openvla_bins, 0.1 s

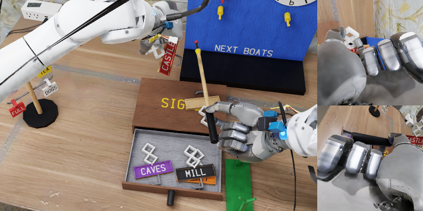R 106 14 778, -89 -31 34, -5 -66 -75, 12, tips -39 -149 230, -39 -171 232, -15 -140 134, 6 -140 130, 26 -146 123. L -23 -148 908, -47 11 88, 73 -51 45, 24, tips -40 154 224, -41 189 225, -16 156 126, 5 157 121, 24 162 112. Camera 883, 0 -60 -80

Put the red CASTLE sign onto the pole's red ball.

128 128 128 128 128 128 0 128 128 128 128 128 128 128 128 128 128 128 128 128 128 128 132 123 127 131 126 142 29 128 128 128 128 128 128 128 128 128 128 128 128 128 128 128
